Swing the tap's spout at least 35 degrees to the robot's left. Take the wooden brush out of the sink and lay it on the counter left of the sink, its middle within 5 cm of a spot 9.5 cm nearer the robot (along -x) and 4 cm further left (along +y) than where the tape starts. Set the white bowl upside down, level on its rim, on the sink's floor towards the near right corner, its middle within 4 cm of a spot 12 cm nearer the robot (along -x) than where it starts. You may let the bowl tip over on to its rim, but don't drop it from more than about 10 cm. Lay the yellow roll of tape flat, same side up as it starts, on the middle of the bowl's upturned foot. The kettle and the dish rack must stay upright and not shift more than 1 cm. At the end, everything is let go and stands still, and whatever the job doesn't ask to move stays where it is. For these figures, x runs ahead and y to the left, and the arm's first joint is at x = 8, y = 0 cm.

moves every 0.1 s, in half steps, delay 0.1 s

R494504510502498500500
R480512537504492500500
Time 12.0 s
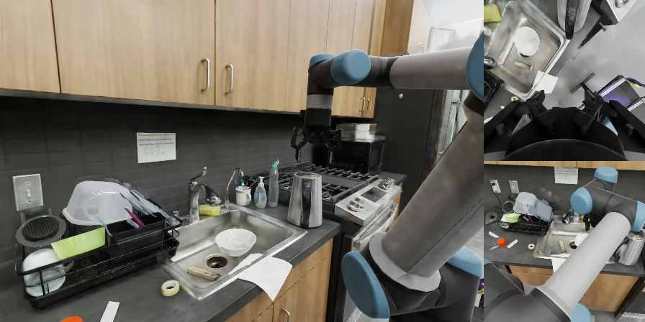C510 R559534429498600499599502488085

R453528574508484500500
R421550618512472499500
R385574654518462501500
R350600677522454501500
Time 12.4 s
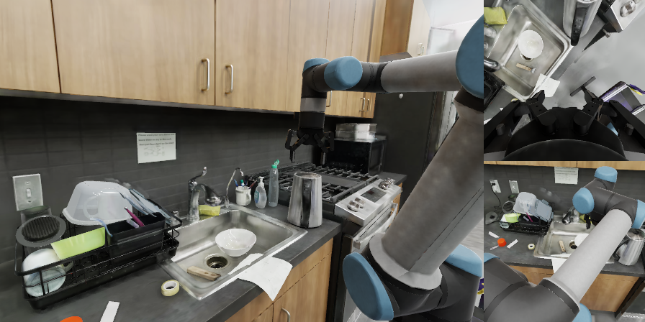C510 R553538439498600503600502496085

R374586640518462501500
R350606641520460501500
R330626632522458501500
R361604603518466501500
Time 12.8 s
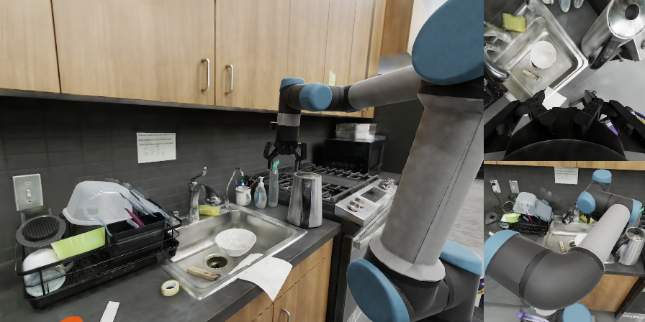C510 R536550458496599511599502513085

R342622597518462501500
R336632584520462501500
R331642572520460501500
R342636555518464501500
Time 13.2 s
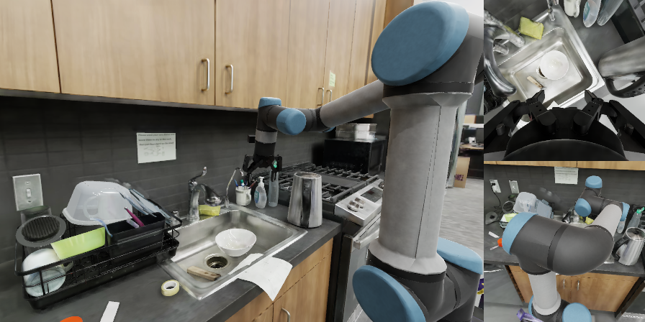C510 R517564470493598519596501529085

R374610536514472501500
R415576520508480502500
R448546508504488502500
R474526503502494500500
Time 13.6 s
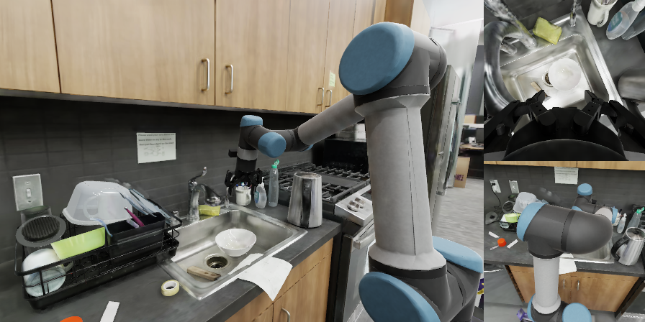C510 R503576475490597523592500539085

R486514501
R494508498
R496506498
R498504498
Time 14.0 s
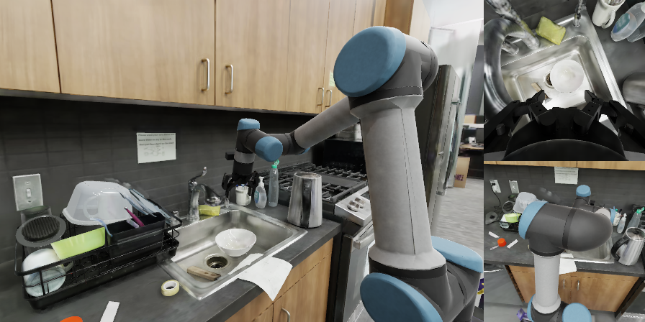C510 R501578475490597524591500540085

hold
hold
hold
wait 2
R494498490500500500485
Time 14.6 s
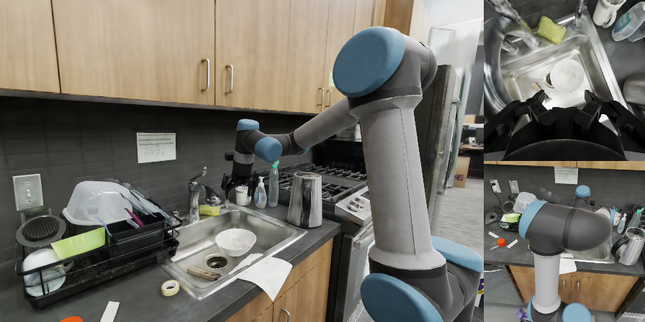C510 R501578475490597524591500541085

R487496481500500500485
R481496473500500500485
R474496465
R472494463
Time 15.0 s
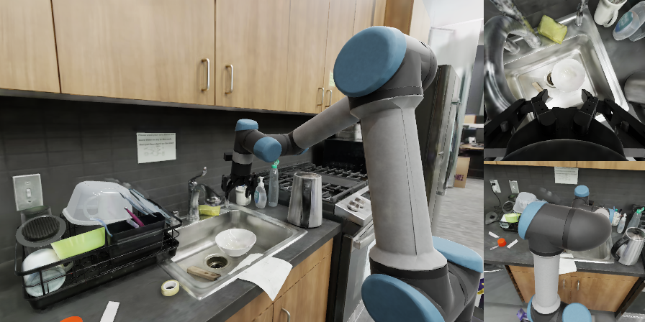C510 R499578473490597524591500540070

R479496469
R477496469500502500491
R477496469500504500491
R472496465500504500491
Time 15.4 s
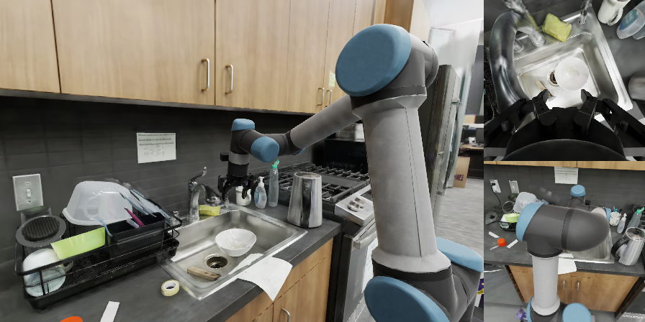C510 R496578469490597523592500540070

R470494463500506500490
R468494463
R468494465502506502500
R466496466502506502500
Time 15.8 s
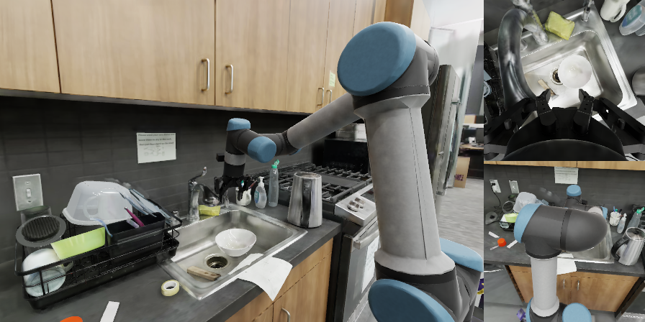C510 R493577465491597524593500538060

R466496468502508502500
R464498468502510502500
R462498468502510500500
R460498468502510500500
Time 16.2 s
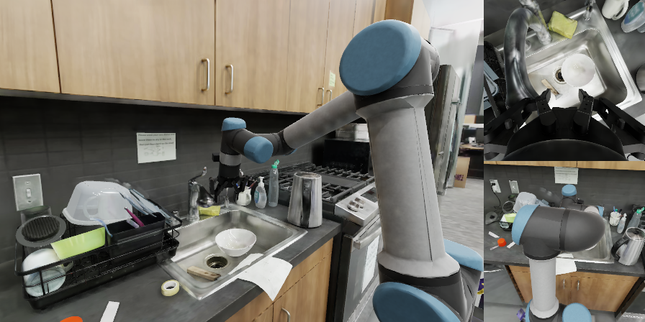C510 R489577462491596525594500535060

R463500470500510500500
R461500472500510500500
R461500472500512500500
R459502472500512500500
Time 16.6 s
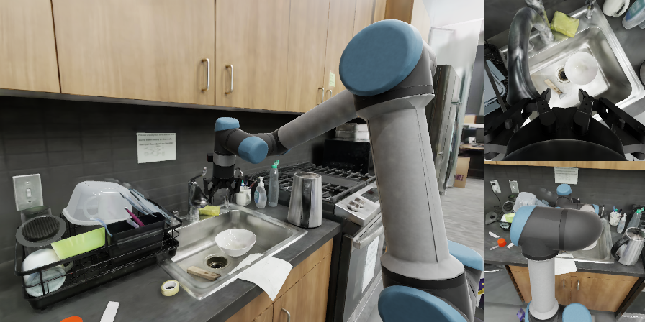C510 R485577458492596526595500531060

R459502472502512500500
R457502472502512500500
R461502474502510500500
R459502476500510500500
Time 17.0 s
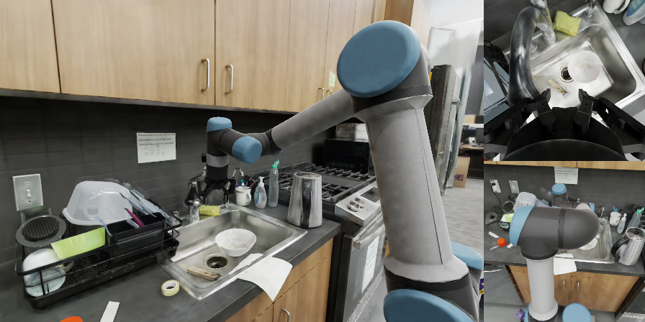C510 R479577455493596527597500525060

R459502478500510500500
R457502478500512500500
R455502478500512500500
R455502478502512500500
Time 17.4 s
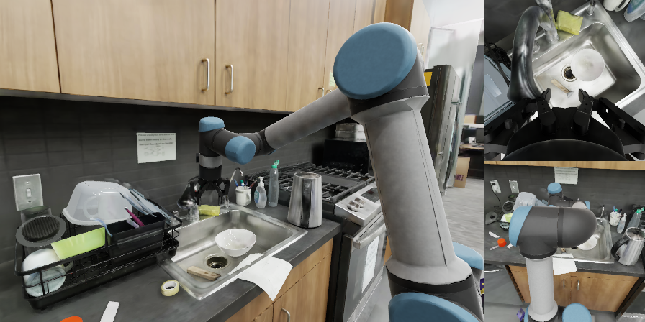C510 R474577452494596528598500521060

R457502480502512500500
R457502482502512500500
R455502484500512500500
R453502484500512500500
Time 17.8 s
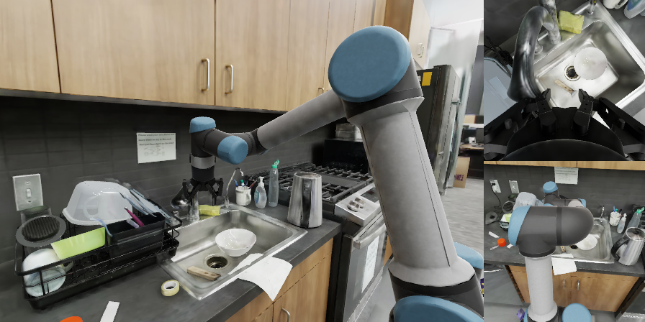C510 R469577450496596529599500516060

R453502484500512500500
R451502484500512500500
R455502486502510500500
R455502486502510500500
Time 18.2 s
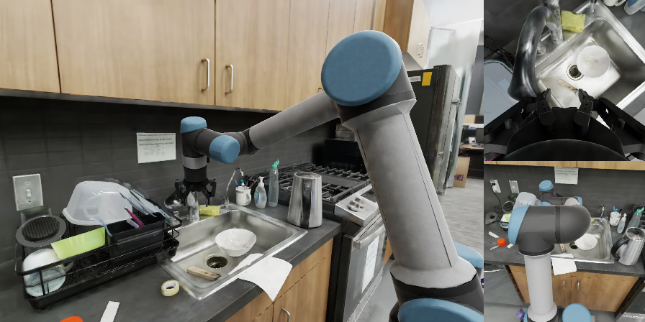C510 R463577449497595530599500510060

R453502488502510500500
R453502488502510500500
R451502488500512500500
R451502488500512500500
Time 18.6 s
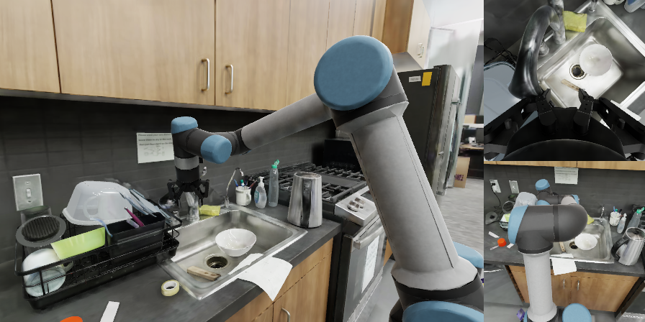C510 R459577448498595531600500507060

R461502490500510500500
R484502497498500500500
R506502504496488498500
R524502509494480496500
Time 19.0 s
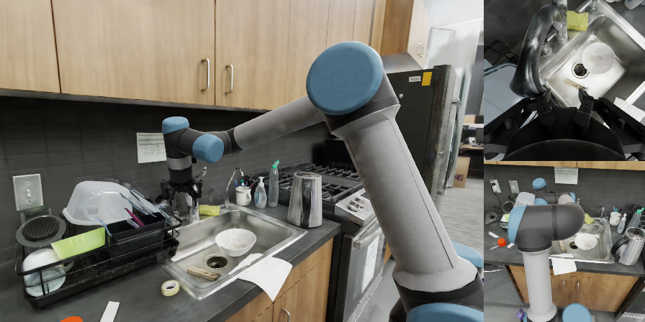C510 R454577447499595531600500503060

R531502511494478496500
R539500514494476496494
R543500514494476496494
R545498516494474496494
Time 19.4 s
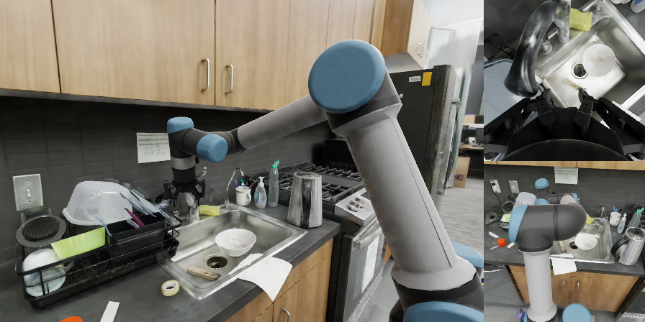C510 R457577448498596528599498512060

R543498516494474496490
R541498514494476496500
R539498514494478496500
R537498512496480498500
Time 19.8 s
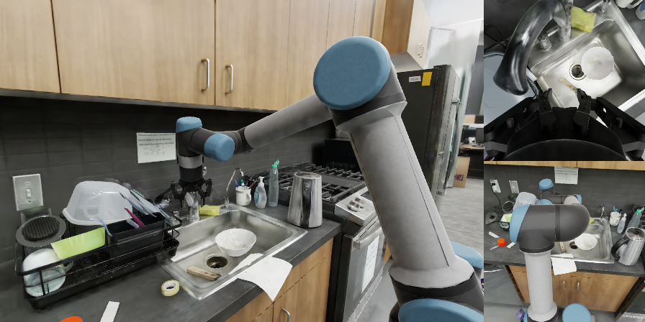C510 R462577449497597525597497524050

R535498512496482498500
R531498511496484498500
R529496511496486498500
R524496509496488498500
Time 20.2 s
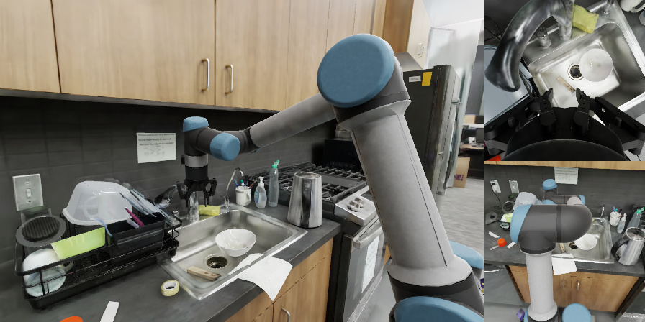C510 R466577451496597523595496531050

R522496507496488498500
R520498507496490498500
R520498505498490498500
R518498505498492498500
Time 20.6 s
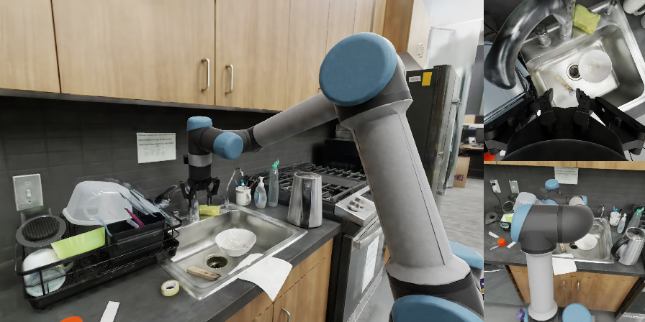C510 R468577452496598522593496536050

R518498505498492500500
R516498505498492500500
R516498505498494500500
R514498505498494500500
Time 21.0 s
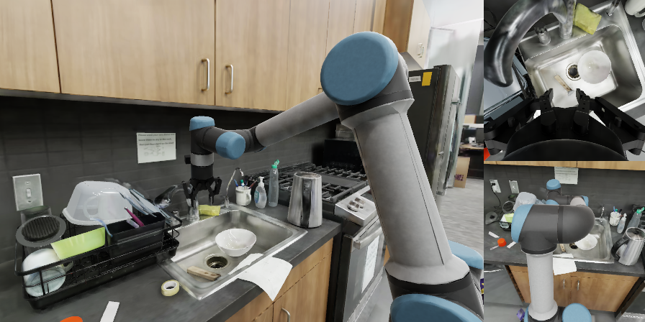C510 R469577452496598521592496539050

R514498503
R512498503498494500500
R512498503
R512498503
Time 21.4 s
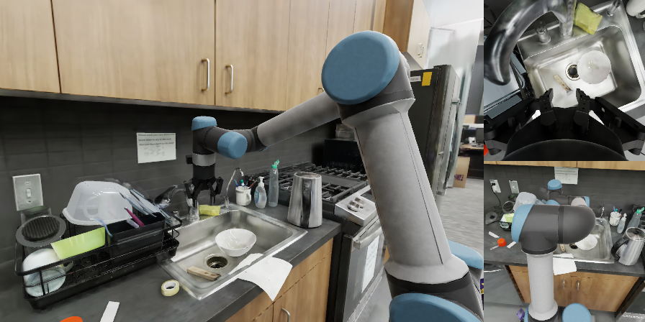C510 R470577452495598520591496541050

R512498503498496498500
R512498503
R512498503498494498500
R512498503
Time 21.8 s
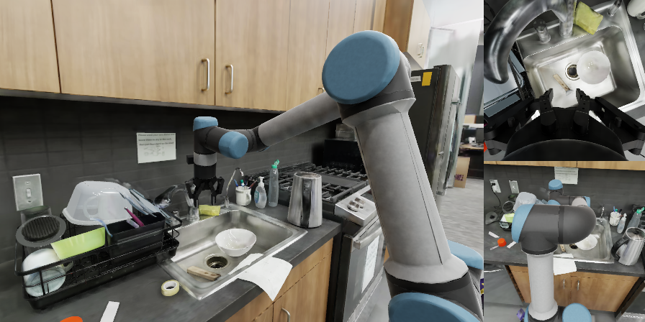C510 R471577453496598519590496542050

R512496505
R510498504
R508498504
R508498502
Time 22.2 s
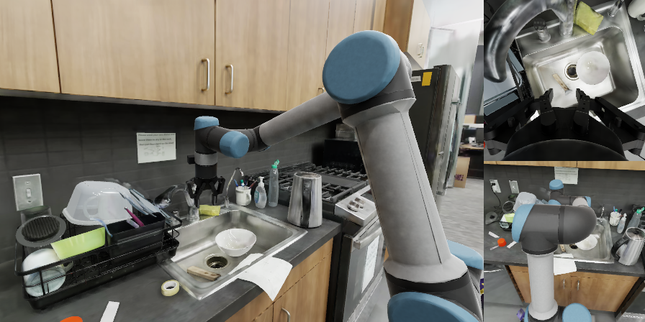C510 R472577453496598519590495544050

R506498502
R506498502
R504498500
hold
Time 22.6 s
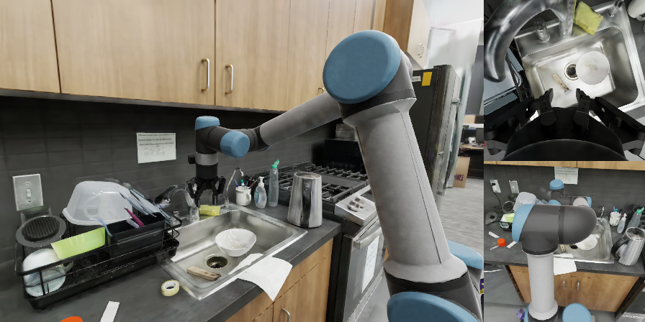C510 R473577453496598519590495544050

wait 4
R498512502498494498500
R494544504496482496500
R488592507492466492500
R484648507487448489500
